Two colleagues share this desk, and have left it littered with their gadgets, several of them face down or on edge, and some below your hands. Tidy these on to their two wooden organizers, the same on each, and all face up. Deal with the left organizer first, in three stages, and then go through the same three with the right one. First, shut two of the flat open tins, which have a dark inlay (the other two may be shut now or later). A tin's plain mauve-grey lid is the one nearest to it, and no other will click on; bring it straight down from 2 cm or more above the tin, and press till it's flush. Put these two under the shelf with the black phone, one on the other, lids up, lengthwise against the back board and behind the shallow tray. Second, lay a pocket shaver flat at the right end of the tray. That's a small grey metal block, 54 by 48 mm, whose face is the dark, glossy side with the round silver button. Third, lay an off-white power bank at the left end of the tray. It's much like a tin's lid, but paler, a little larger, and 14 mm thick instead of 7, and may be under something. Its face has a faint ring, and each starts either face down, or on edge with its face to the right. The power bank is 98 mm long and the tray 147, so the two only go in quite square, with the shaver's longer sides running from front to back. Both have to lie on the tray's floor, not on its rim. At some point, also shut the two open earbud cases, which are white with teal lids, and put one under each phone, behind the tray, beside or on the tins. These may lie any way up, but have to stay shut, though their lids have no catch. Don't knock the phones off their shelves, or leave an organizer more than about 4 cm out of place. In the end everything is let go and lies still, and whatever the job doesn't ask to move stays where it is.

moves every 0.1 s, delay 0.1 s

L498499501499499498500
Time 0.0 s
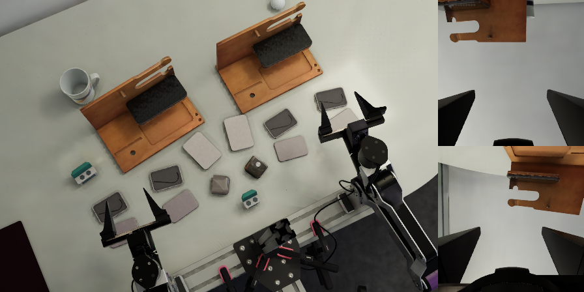C576 R575807362473516595405511471089 L442799299464498593407497464088

L496499503498498496500
R500502500 L494499505498497495500
L494498506497496494500
L493499507496495492500
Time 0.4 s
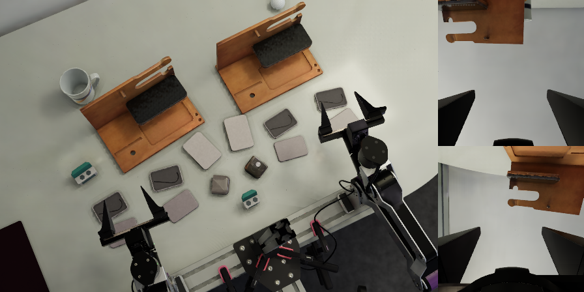C576 R575807362473516595405511471089 L440798299461502592408500461088

L493497508496495491500
L491497509495494488493
L489497510494493486493
L486498511491490482491
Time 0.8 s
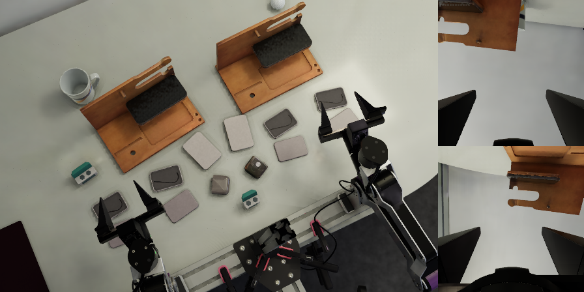C576 R575807362473516595405511471089 L437797302455513588412512453084

L483499512489487478494
L482499511487485474500
L481500509485483471500
L482503503485481471500
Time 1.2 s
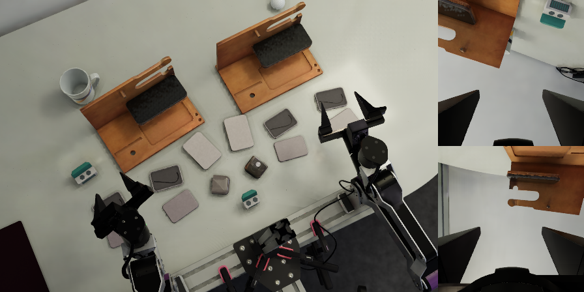C576 R575807362473516595405511471089 L431799305449542575430530436077

L483505499486481471500
L486510495486482470500
L487512492485481470500
L489518488485481469500
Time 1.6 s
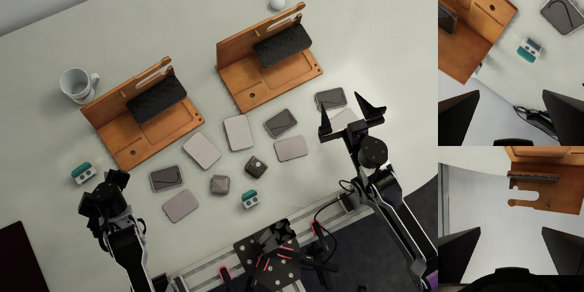C576 R575807362473516595405511471089 L426802302458576550465538414077

L490523485486481469500
L492534478486481469500
L495543474485481469500
L499554469486482472500
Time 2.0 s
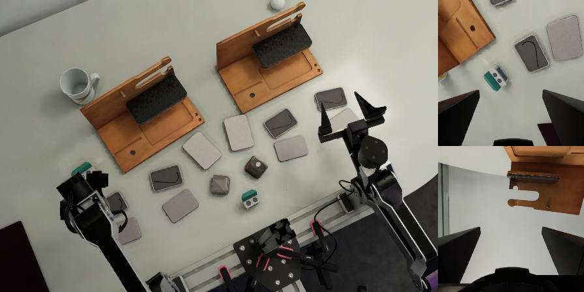C576 R575807362473516595405511471089 L425812295486595527502527404077

L503561466487484474500
L507565464488486476500
L508564465489487477500
L507554476493492485500
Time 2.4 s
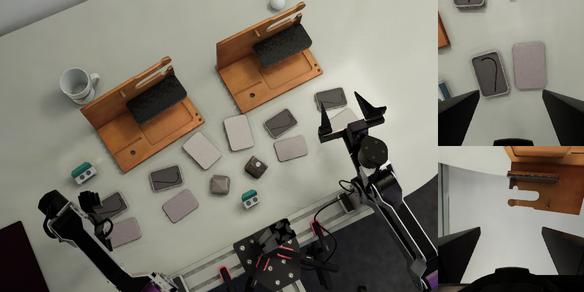C576 R575807362473516595405511471089 L425833283514598512528507404077

L505545486496496491500
L504524494498499496500
L503510497
L501503499
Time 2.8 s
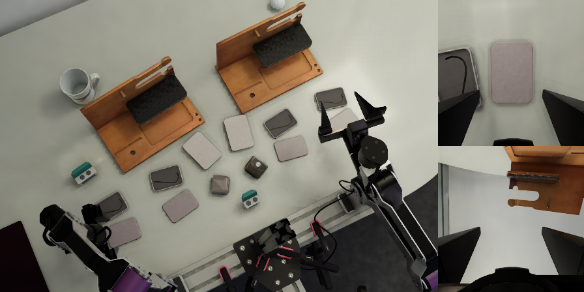C576 R575807362473516595405511471089 L427847278525597507534498406077

hold
hold
L506505502
L513508505
L517512505
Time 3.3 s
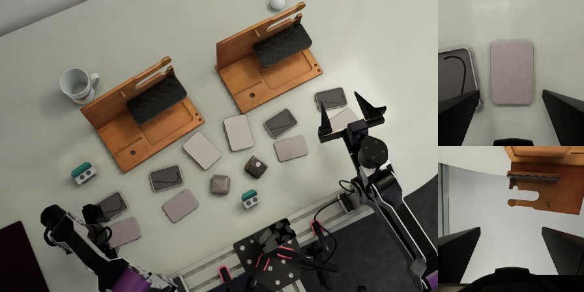C576 R575807362473516595405511471089 L427848279524597507534498406077

L517514505
L511515503
L506514501
L503509500500499499493
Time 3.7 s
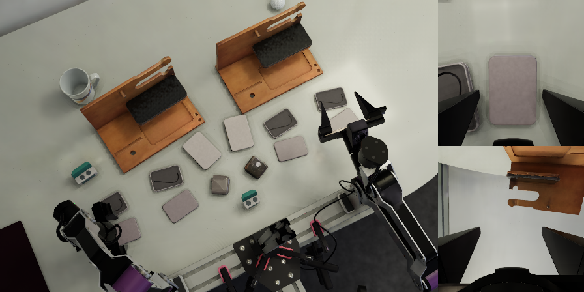C576 R575807362473516595405511471089 L432853281523597508534499406077

L503504500500499499493
L503504500500500499460
L502504501500500499460
L501504502501500500460
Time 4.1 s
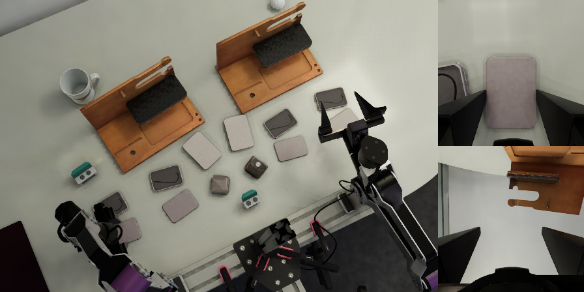C576 R575807362473516595405511471089 L432854280524597507534498406059

L501504502501500500460
L501491502501500500460
L501479502
L497473509501496500490
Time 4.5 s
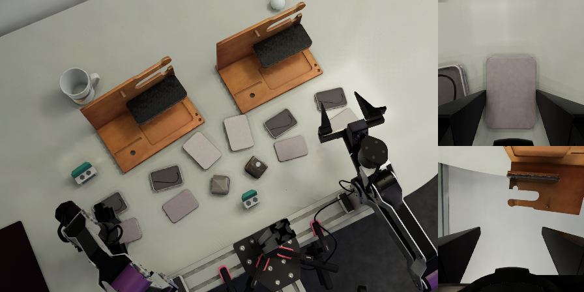C576 R575807362473516595405511471089 L433853280525597506534497406059

L489474518502493501490
L482483532501489501490
L476490542501486501490
L477499540501492500490
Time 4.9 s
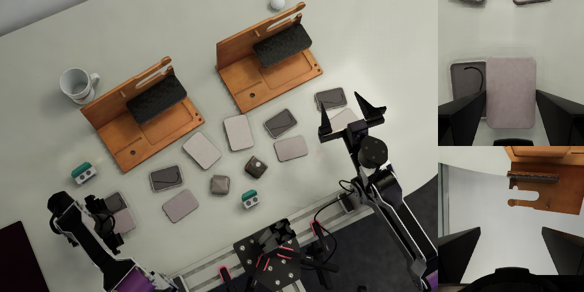C576 R575807362473516595405511471089 L429844287524597510547498412059

L480505532
L489505518
L496503508
L500501503
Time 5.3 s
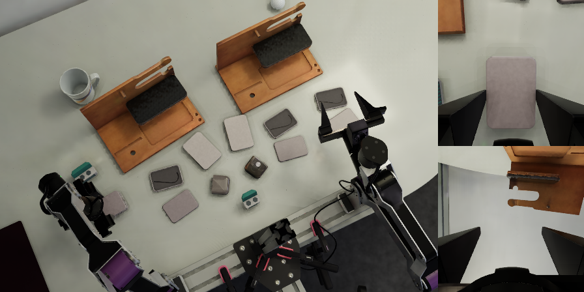C576 R575807362473516595405511471089 L423846297523597511550498414059

L500499502
L500499502
L500499502
hold
hold
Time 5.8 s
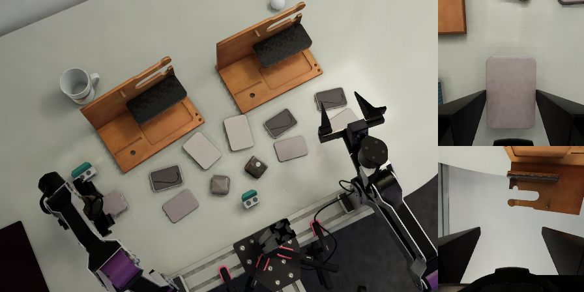C576 R575807362473516595405511471089 L423845297523597512551498414059

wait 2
L500508500
L500515500
L501518499
L503518497
L502515498
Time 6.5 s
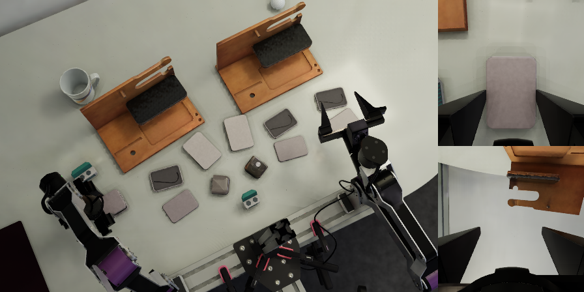C576 R575807362473516595405511471089 L422849298522597513551500414059

L502514498
L502510498
L502506497
L502506497
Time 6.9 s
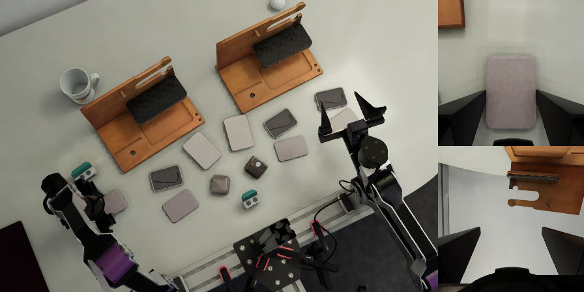C576 R575807362473516595405511471089 L422852299522597513551500414059

L502506497
L502506497
L502506497
L502505497
L502505497
L502491498499499500490
L501477499
L503465510
L502459523502498502490
L509463539502497502490
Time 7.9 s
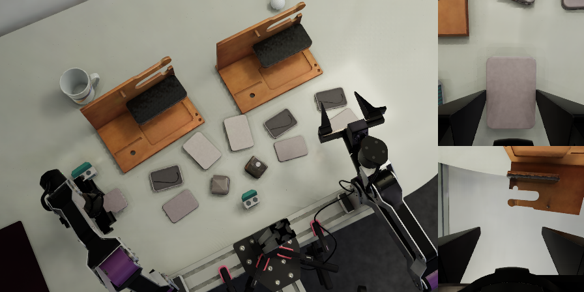C576 R575807362473516595405511471089 L424844300524596511553497415059

L514468550502495501490
L519481560501495501490
L521492563500495501490
L521508559499496500490
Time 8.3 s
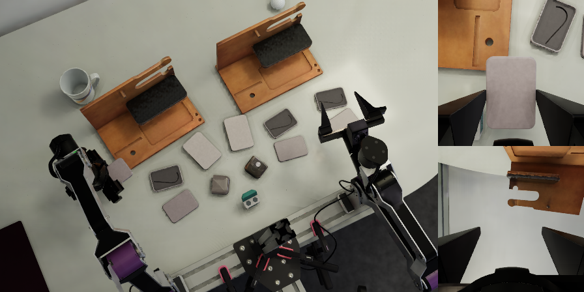C576 R575807362473516595405511471089 L429833320521596516561499421059

L518517554500496500490
L511525535
L506528519499499501490
L501519505
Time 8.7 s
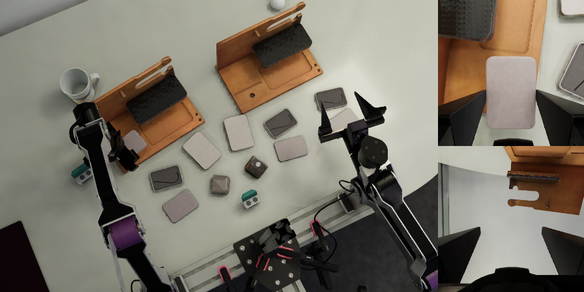C576 R575807362473516595405511471089 L437839338522596517565499424059

L499508500
L498501499
L498501499
L498501499
L497501499
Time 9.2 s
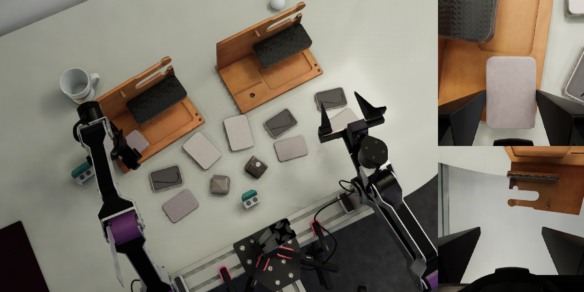C576 R575807362473516595405511471089 L437842339521596516565498424059

hold
hold
hold
L500509499
L500517499
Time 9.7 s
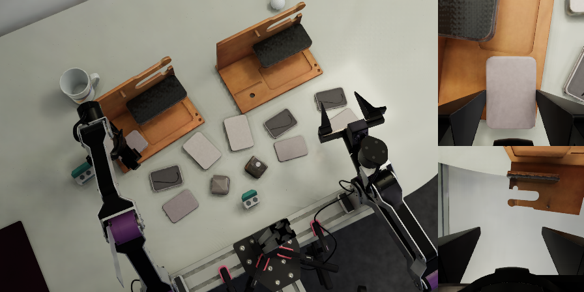C576 R575807362473516595405511471089 L436843339521596516565499424059

L500519497
L500517497
L501509498499500500514
L500504499500500500512
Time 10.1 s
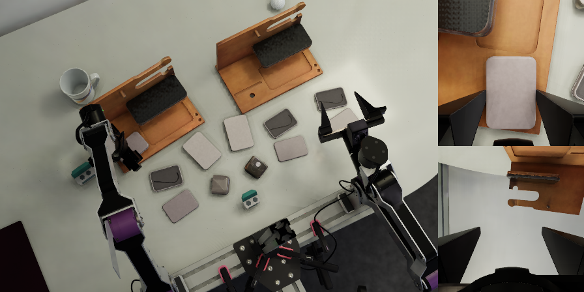C576 R575807362473516595405511471089 L436848339520596516565499424060

L500502499500500500509
hold
L501487499
L501474499
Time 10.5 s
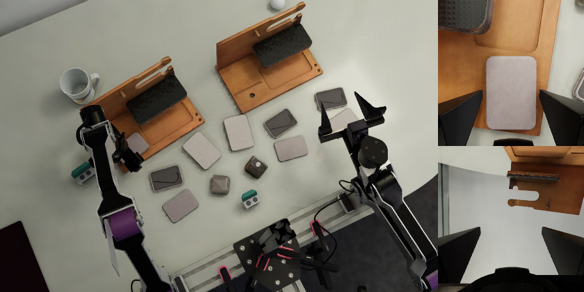C576 R575807362473516595405511471089 L436849338521597516565498424069

L508466493502501499500
L514466486504502498500
L528472469504503495506
L539477457505504493506
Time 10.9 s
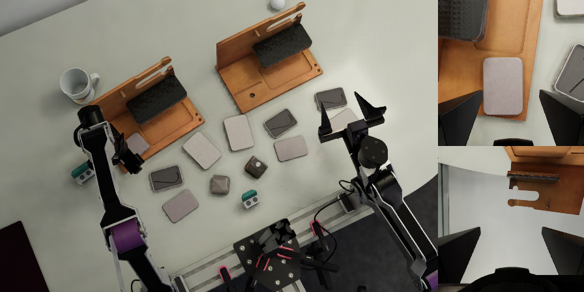C576 R575807362473516595405511471089 L439838334522596518565499424070

L546487450506505493500
L547494449506505493500
L547505447505505492500
L546511448505505492500
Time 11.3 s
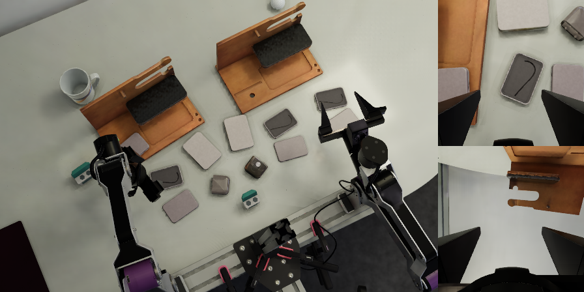C576 R575807362473516595405511471089 L456833317532592524560499420075

L539521454504504494500
L533528461504503495500
L521531475502502496500
L512531483500502498500
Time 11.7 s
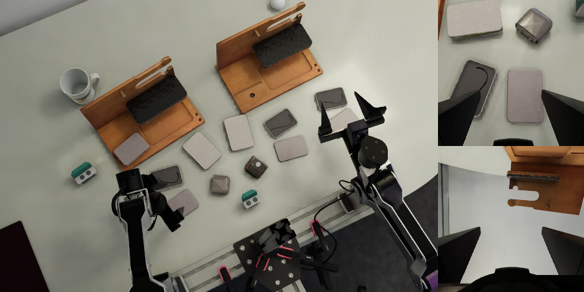C576 R575807362473516595405511471089 L469841302540587529557501418075

L505519493
L504508495
L502502498
hold
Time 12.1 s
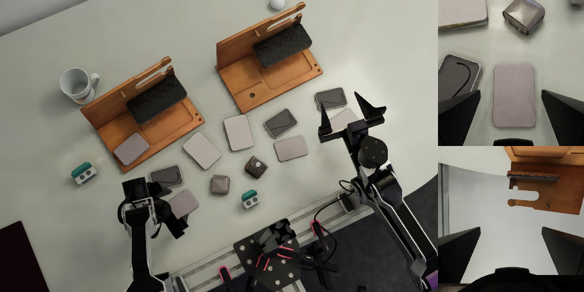C576 R575807362473516595405511471089 L471847300541587528556501417075

hold
hold
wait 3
L501508500
L501516500499499499500
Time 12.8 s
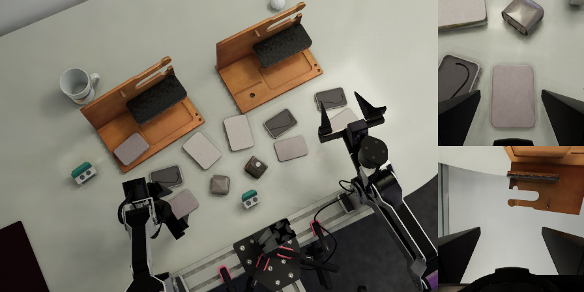C576 R575807362473516595405511471089 L471847300541587529556501417075

L501520497
L500519496
L500511497499500500495
L501505498499500500495
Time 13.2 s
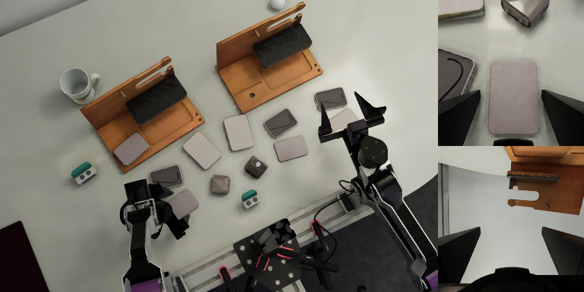C576 R575807362473516595405511471089 L472853300542586529556500417074

L499504498499500501460
L498504498499500501460
L497504498499499502460
L497504498499499502460
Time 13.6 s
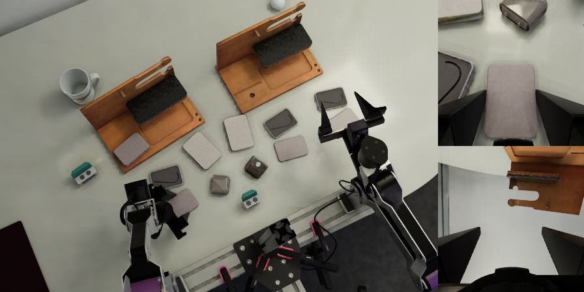C576 R575807362473516595405511471089 L473853300544585529556499417059

L497493498499500502460
L497481498
L494468506500503502490
L490459520503506502490
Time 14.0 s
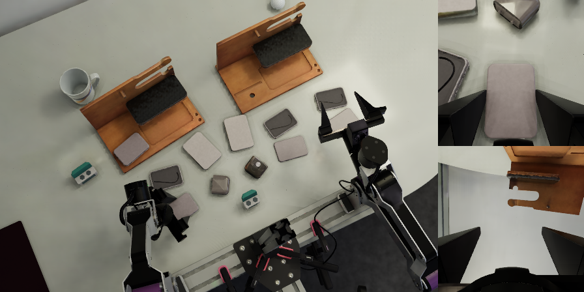C576 R575807362473516595405511471089 L473850297544586524555495417059

L484466533503512501490
L479477541503516501490
L477493542500515500490
L478503540499515500490
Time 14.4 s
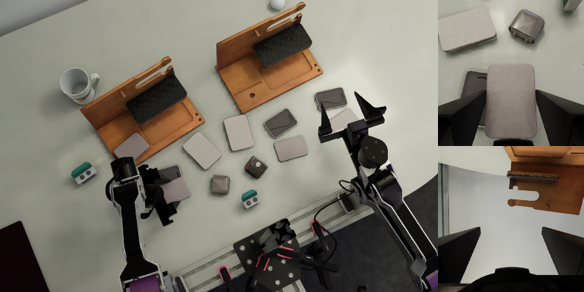C576 R575807362473516595405511471089 L467839308546587519538500408059

L484514529499510500490
L490521519500505500490
L495516507
L497506503
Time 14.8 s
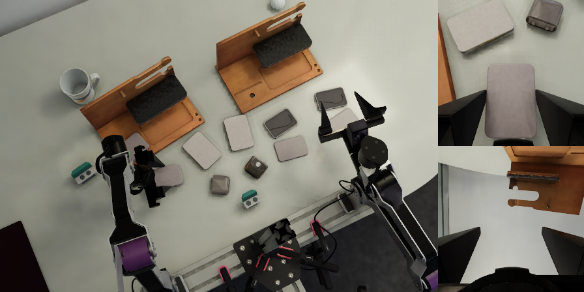C576 R575807362473516595405511471089 L463844317548587512526499404059

L498500501
L498498502
L498498502
L499498502
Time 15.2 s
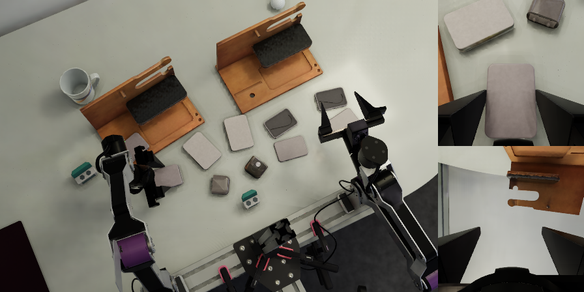C576 R575807362473516595405511471089 L462846318549587511526498403059

hold
hold
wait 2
L500508500
L500515500
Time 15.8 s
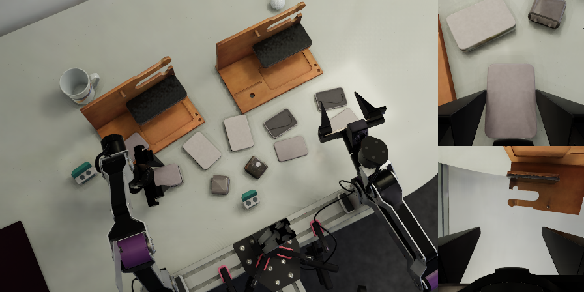C576 R575807362473516595405511471089 L462845318548587512526500403059

L500518499
L501519495
L501516496
L501514497
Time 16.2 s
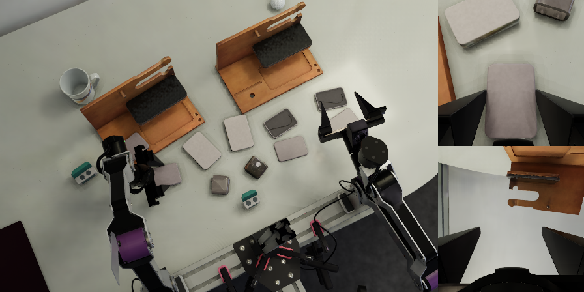C576 R575807362473516595405511471089 L462850319548587514526501403059

L501510497
L501507496
L500506495
L500506495
